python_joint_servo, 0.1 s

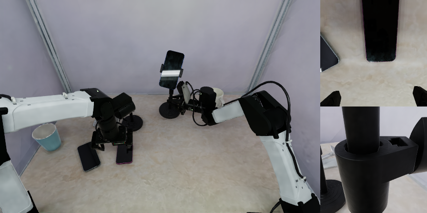R joints 25 136 85 48 -40 -7, 512 -48 141, 43 90 -5, 90 -43 7, 16. L joints -45 99 79 -65 -5 -51, 249 176 117, 12 0 -99, 11 -99 1, 91. Camera -161 5 661, 77 0 -64, -1 -100 0
right.servo_j([0.438, 2.379, 1.478, 0.833, -0.692, -0.120])
right.gripper.move(0.016)
left.servo_j([-0.779, 1.734, 1.376, -1.129, -0.086, -0.892])
left.gripper.move(0.091)

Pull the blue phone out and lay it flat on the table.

right.servo_j([0.496, 2.465, 1.655, 0.863, -0.661, -0.098])
right.gripper.move(0.000)
left.servo_j([-0.853, 1.763, 1.508, -1.095, -0.238, -0.874])
left.gripper.move(0.092)
